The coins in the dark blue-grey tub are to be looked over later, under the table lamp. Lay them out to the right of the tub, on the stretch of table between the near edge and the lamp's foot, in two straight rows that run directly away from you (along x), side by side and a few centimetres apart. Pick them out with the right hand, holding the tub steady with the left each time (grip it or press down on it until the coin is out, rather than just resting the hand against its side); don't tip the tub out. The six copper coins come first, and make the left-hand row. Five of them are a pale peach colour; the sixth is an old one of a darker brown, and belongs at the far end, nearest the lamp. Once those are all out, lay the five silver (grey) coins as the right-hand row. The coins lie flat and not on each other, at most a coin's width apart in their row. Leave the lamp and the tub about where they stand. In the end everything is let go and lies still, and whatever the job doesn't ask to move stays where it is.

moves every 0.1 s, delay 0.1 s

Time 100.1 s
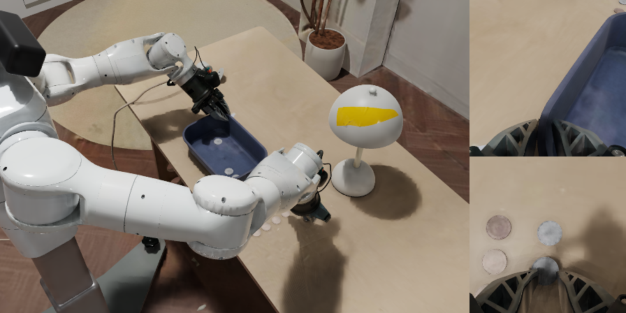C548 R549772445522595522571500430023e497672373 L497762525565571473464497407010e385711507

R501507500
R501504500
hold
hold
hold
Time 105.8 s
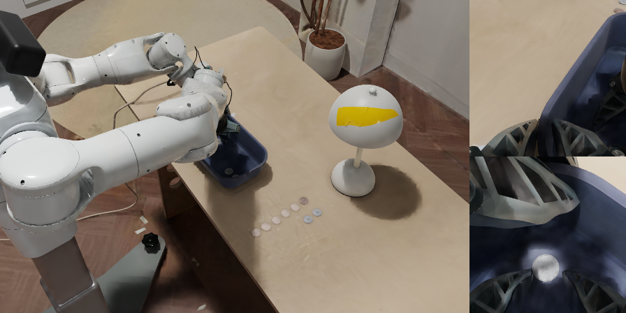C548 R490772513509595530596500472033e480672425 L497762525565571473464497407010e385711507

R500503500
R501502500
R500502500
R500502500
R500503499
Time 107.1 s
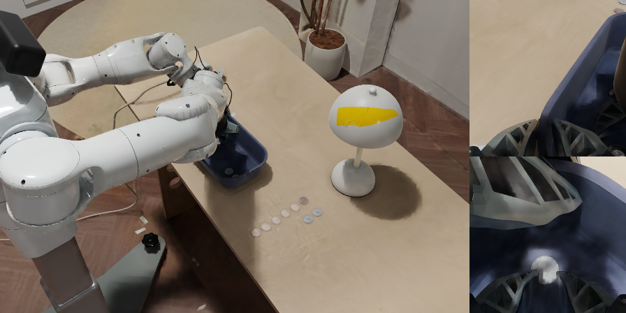C548 R490773513509595530596500472023e480672425 L497762525565571473464497407010e385711507

R500500500500500500494
R500501500500500500494
R501486499500500500504
R501472498
R507463495
R510464491501501500500
R514470484501502500500
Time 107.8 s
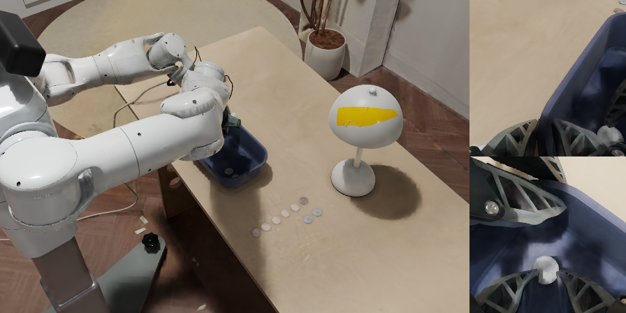C548 R491764510509595529596500472023e484667421 L497762525565571473464497407010e385711507

R515474481501502500500
R518480477501503500500
R520483476501503500500
R520487474501503500500
R521489473500503500500
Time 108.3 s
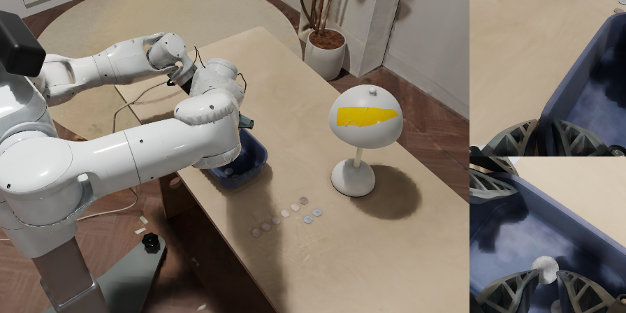C548 R501753498510595529594500467023e492658407 L497762525565571473464497407010e385711507

R521493472500503500500
R522494472500503500500
R521496471500503500500
R521496472501503499500
R521497472501503500500
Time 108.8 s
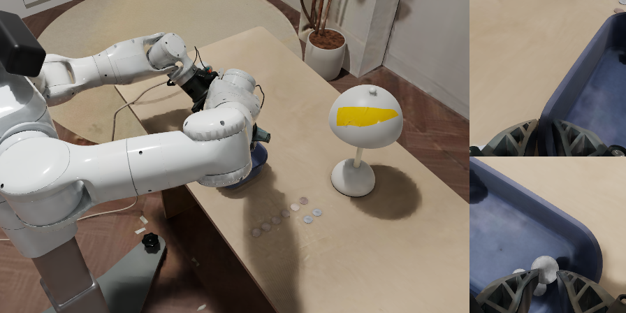C548 R511751483512595529592500462023e497655394 L497762525565571473464497407010e385711507

R521498471500503500500
R522499471500503500500
R521499471500503500500
R521499471500503500500
R521499472500503500500
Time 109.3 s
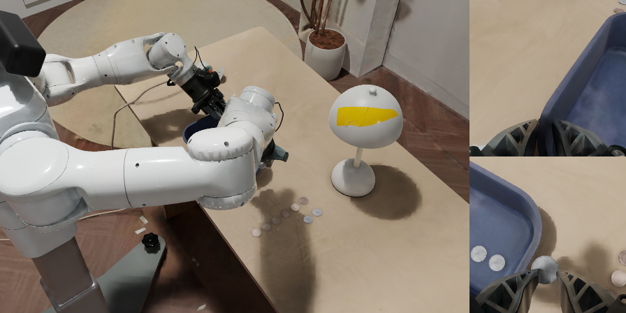C548 R522751468513595528590500457023e498654382 L497762525565571473464497407010e385711507

R522501472500504500500
R522502472500504500500
R521504471500503500500
R522505471500503499500
R522508472500504499500
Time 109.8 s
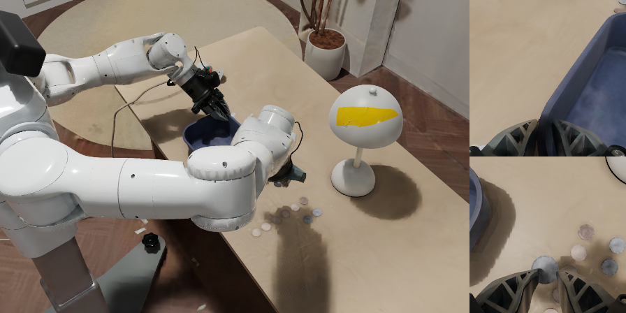C548 R531753455514595527588500453023e498654373 L497762525565571473464497407010e385711507

R522510473501504500500
R520516474501503500500
R519520475500503500500
R510513485
R508514490
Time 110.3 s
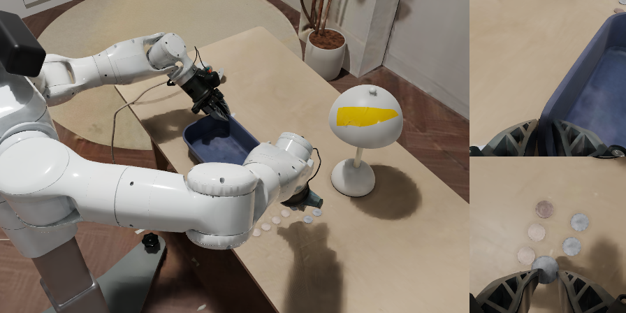C548 R541761442516595526586500449023e498657368 L497762525565571473464497407010e385711507

R507518493
R506521491500502500500
R503511495
R502509499
R502510500
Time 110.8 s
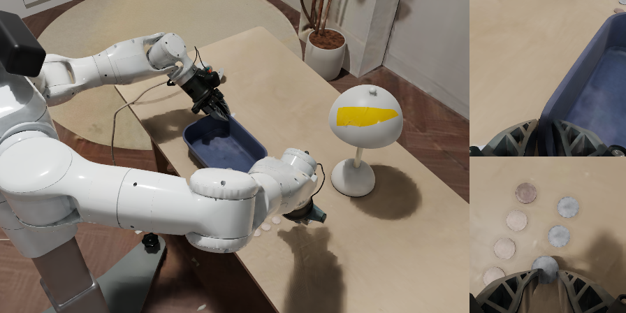C548 R543767440516595526585500447023e498660368 L497762525565571473464497407010e385711507

R501511500
R501509500
R501507500
R501507500
R501507500
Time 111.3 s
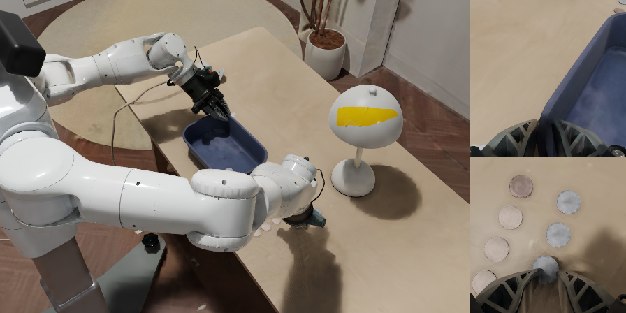C548 R543772439516595526585500447023e498662370 L497762525565571473464497407010e385711507

R501507501
R501504500
hold
hold
hold
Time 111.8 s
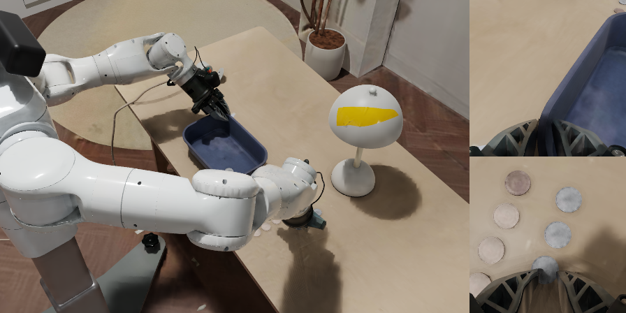C548 R543774440516595527585500447023e498663371 L497762525565571473464497407010e385711507

R500500500500500500514
R500500500500500500509
R499486500500500500505
R499471501
R497462507500499499500
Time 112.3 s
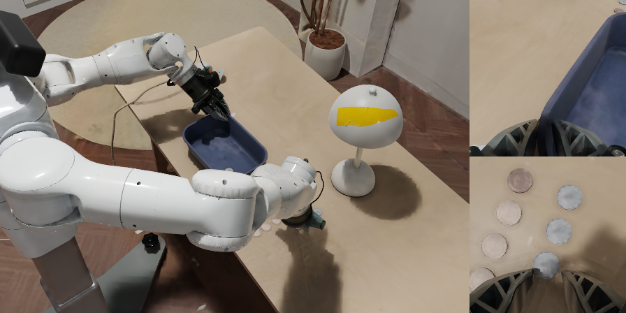C548 R542770439515595525585500447032e498661370 L497762525565571473464497407010e385711507

R494461512
R487466519500497500500
R484470522500496501500
R479477526499495501500
R477481527499495500500
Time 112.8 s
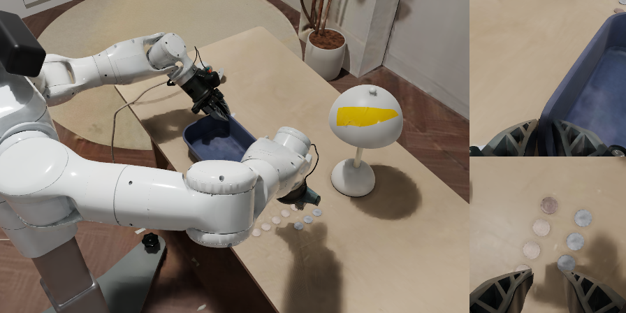C548 R537757445514596524587500451032e498655368 L497762525565571473464497407010e385711507

R474486529499495500500
R475488528499495501500
R474491529498495501500
R475494529498495501500
R473496529499495501500
